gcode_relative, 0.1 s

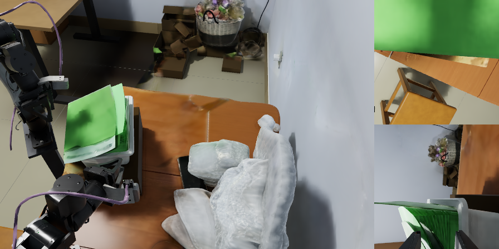R 206 -156 244, 76 62 -21, -8 -23 -97, 23. L 82 113 262, 19 -37 -91, -11 -93 36, 89. Camera 166 -622 877, 31 60 -74, 89 -46 0

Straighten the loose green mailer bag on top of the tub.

T1 G91 G1 X0.0 Y0.0 Z0.0 A0.0 B0.0 C0.0 S23.4
T2 G91 G1 X-2.7 Y-3.6 Z-6.5 A3.1 B-1.9 C-1.7 S89.6
